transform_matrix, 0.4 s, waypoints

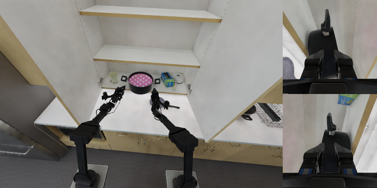R 643 -118 425, 100 -6 6, 5 -15 -99, 24. L 655 153 426, 95 -31 5, -11 -17 98, 23. Camera -75 -11 1087, 71 1 -71, 4 -100 3
right matrix: -0.065 0.051 0.997 0.643 -0.987 -0.148 -0.057 -0.118 0.145 -0.988 0.060 0.425; gripper: 0.024
left matrix: 0.297 -0.111 0.948 0.655 0.935 -0.168 -0.312 0.153 0.194 0.980 0.053 0.426; gripper: 0.023

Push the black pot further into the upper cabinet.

right matrix: 0.226 0.146 0.963 0.639 -0.960 -0.136 0.246 -0.052 0.167 -0.980 0.109 0.409; gripper: 0.004
left matrix: 0.308 -0.166 0.937 0.645 0.937 -0.120 -0.329 0.084 0.167 0.979 0.119 0.413; gripper: 0.003
